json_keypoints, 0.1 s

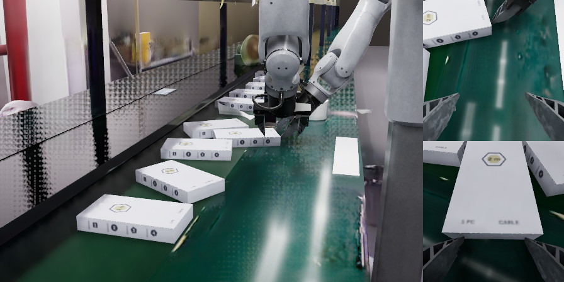R 330 -274 22, 60 22 -77, 35 -94 0, 72. L 299 -65 75, 6 -49 -87, -99 -13 0, 83. Camera 154 1113 397, 26 -92 -28, -96 -27 0
{"right": {"points": [258.1, -301.0, 113.8, 314.1, -231.1, 21.6, 346.2, -317.3, 21.7]}, "left": {"points": [291.7, -6.5, 179.4, 248.6, -71.8, 74.9, 350.3, -58.6, 75.1]}}

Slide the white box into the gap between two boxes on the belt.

{"right": {"points": [274.0, -295.6, 115.7, 330.4, -225.4, 23.9, 362.7, -312.0, 24.0]}, "left": {"points": [291.9, -6.6, 179.5, 248.8, -71.8, 75.0, 350.6, -58.7, 75.2]}}
